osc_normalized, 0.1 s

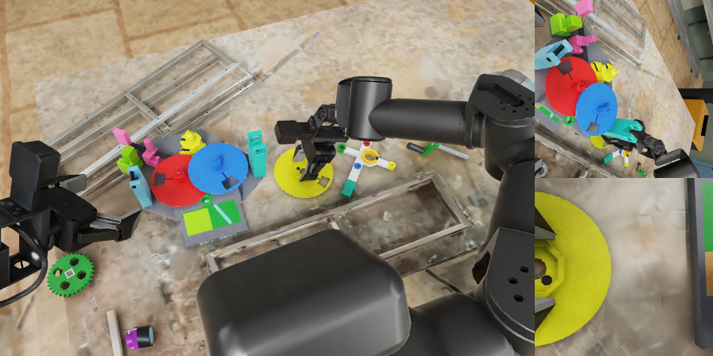R 490 -231 20, 5 33 -94, 99 -12 1, 56. L 376 160 327, 50 -65 -57, -79 -61 0, 107. Camera 12 44 877, 48 -18 -86, -35 -94 0

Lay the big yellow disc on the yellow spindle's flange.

[-0.001, 0.028, 0.084, -0.002, 0.011, 0.079, 0.73, 0.000, 0.000, 0.000, 0.000, 0.000, 0.000, -1.00]
